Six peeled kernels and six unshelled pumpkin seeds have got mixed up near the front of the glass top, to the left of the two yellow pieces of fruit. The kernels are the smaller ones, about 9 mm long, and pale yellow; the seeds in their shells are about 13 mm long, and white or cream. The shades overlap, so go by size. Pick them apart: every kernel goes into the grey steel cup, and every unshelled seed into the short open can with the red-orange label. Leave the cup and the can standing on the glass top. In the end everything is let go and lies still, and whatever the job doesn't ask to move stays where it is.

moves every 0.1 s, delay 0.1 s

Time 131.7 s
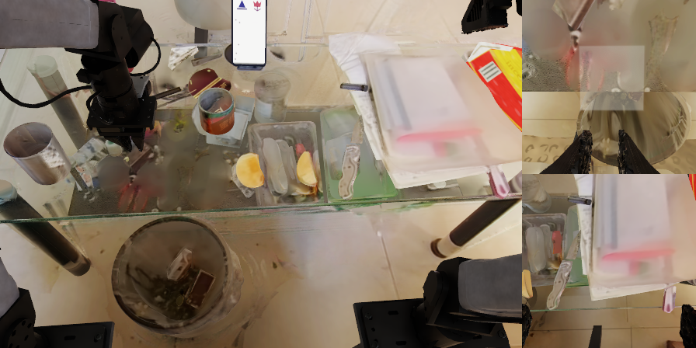C557 R573565347499588547600499505094 L446638352499600498600501501019

L497484492502530498500
L497484494502529498500
L497485495502529498500
L498485496503526498500
L498485496503523498500
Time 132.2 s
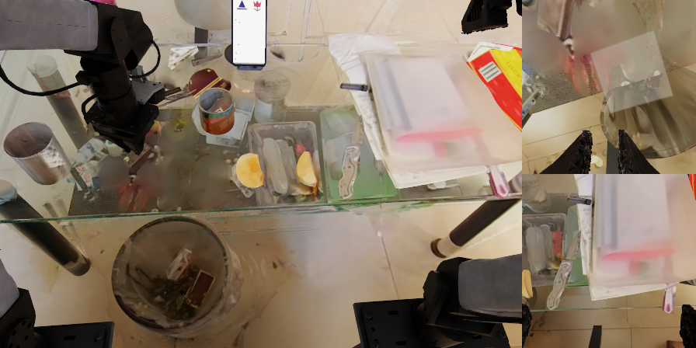C557 R573565347499588547600499505094 L445638351498600497595501468019

L498485497503516498500
L498484498503511498500
L498484498503506498500
L498484498503504498500
L498484498503503498500
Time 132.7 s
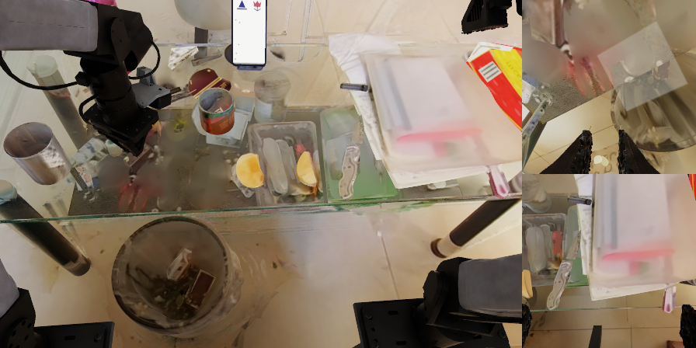C557 R573565347499588547600499505094 L445638350498600496589500454019

L498484499503502499500
L498485498503501499500
L499490497
L499496496
L499501496
